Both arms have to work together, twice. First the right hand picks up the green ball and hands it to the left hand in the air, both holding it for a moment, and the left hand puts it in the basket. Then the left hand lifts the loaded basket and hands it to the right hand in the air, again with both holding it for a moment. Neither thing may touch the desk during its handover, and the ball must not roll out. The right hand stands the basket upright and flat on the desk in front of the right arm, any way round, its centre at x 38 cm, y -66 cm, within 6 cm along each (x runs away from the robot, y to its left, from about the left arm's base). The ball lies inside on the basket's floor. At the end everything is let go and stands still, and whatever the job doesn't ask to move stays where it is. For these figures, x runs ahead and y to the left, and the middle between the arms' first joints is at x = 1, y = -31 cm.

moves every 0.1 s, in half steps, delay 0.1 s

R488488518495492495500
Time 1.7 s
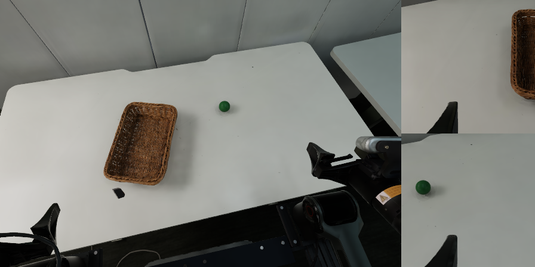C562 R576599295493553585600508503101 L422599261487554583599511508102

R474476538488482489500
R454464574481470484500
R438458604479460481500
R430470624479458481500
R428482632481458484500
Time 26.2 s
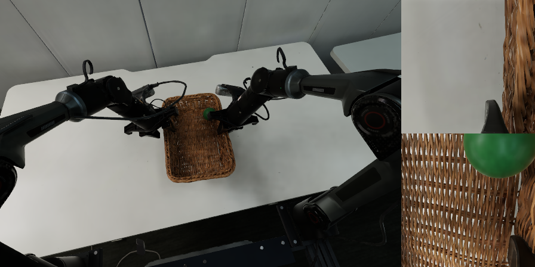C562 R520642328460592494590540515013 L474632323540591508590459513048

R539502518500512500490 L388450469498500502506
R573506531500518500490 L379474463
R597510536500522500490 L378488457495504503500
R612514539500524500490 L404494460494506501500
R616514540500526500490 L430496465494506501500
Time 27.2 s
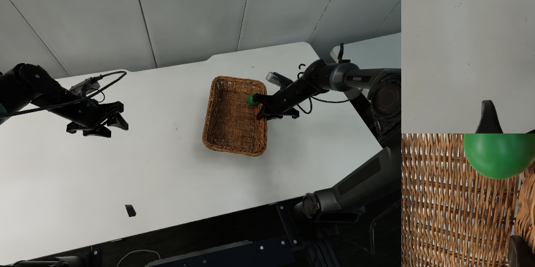C562 R559645345461591509590540484013 L446623317539592509591461515053

R616514542498526500490 L501504486
R605530538498522500490 L502502490
R596544532498520500490 L501500494
R564556517498512502490
R537560510500506500490
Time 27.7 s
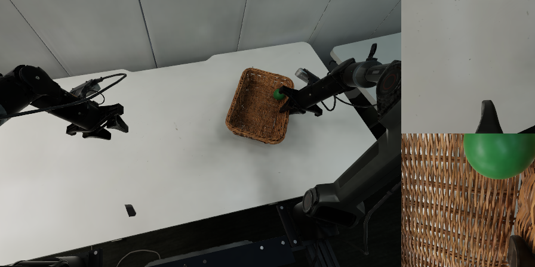C562 R579651353462591514586540468013 L446623315539592507591460514053

R515550505
R508542502
R505530497
R504522493
R502516490496502501536
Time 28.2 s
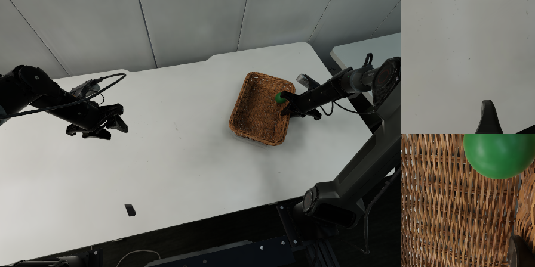C562 R581658355462591516586541469013 L446623315539592507591460514053

R502512490496502501536
R502512490496500499526
R504512491496500499507
R504512491
R502512490
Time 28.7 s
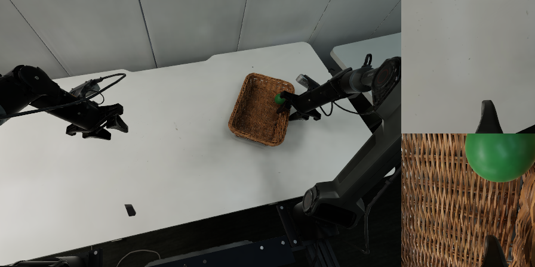C562 R581658355462591516586541468048 L446623315539592507591460514053

R502510492
R501506494
R503504496
R503502496
hold
hold
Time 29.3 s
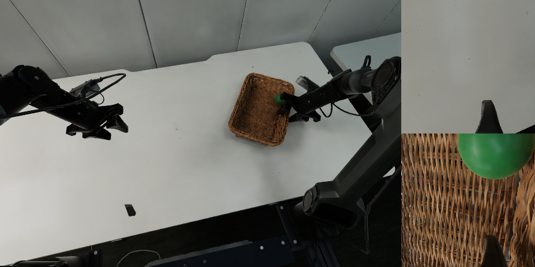C562 R581659354462591515585541468048 L446623315539592507591460514053

hold
hold
R509480498
R515462495
R526424493500500500505
R532392494502500500505
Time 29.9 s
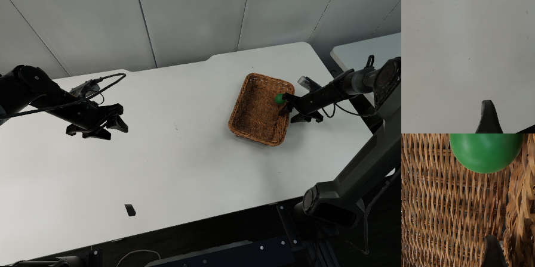C562 R583656352463592514586540467050 L446623315539592507591460514053

R529376508
R523372517
R512394519
R505414515
R500448508
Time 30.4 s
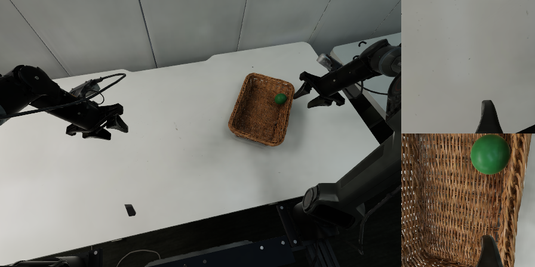C562 R589635356463592515586540468052 L446623315539592507591460514053

R497470504
R498482502
R498484502
R498484502
R498486502
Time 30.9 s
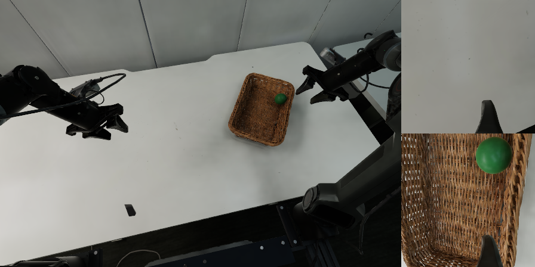C562 R589632356462592514586540467052 L446623315539592507591460514053

R498488502
R498492502
R500494502
R500498500
hold
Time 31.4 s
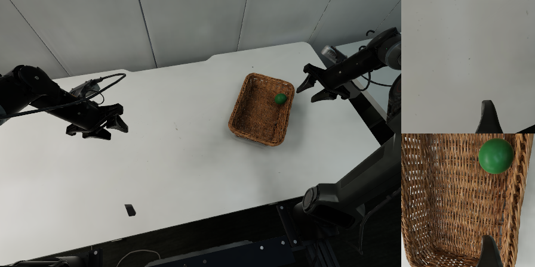C562 R589631356462591515586540468052 L446623315539592507591460514053

hold
hold
hold
hold
hold
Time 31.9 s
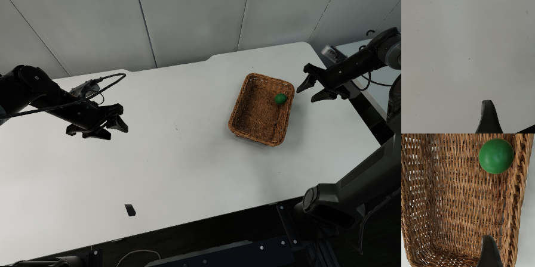C562 R589631356462591515586540468052 L446623315539592507591460514053

hold
hold
hold
hold
hold
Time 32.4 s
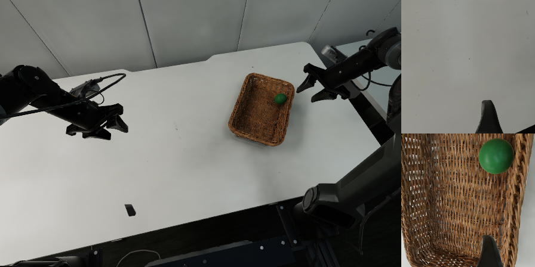C562 R589631356462591515586540468052 L446623315539592507591460514053

hold
hold
hold
hold
hold
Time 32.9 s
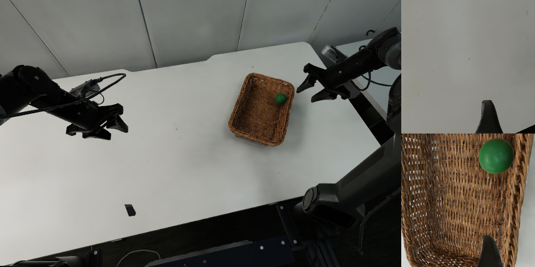C562 R589631356462591515586540468052 L446623315539592507591460514053

done
